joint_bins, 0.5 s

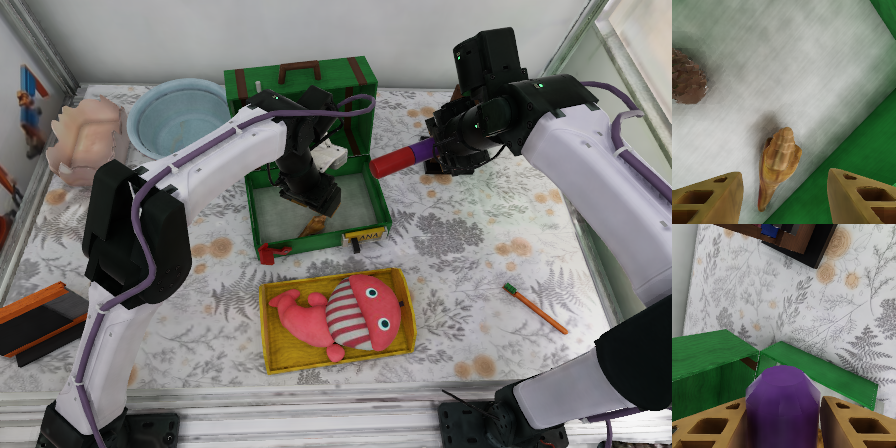R joints 15 94 89 -52 6 81, 409 -215 217, 52 4 -85, -79 -35 -50, 33. L joints -36 135 121 -67 12 -2, 382 -12 70, -2 -26 -97, -55 -80 22, 43. Camera -5 1 702, 48 -7 -88, -4 -100 6

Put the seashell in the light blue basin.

128 128 128 128 128 128 0 124 138 150 105 122 92 119
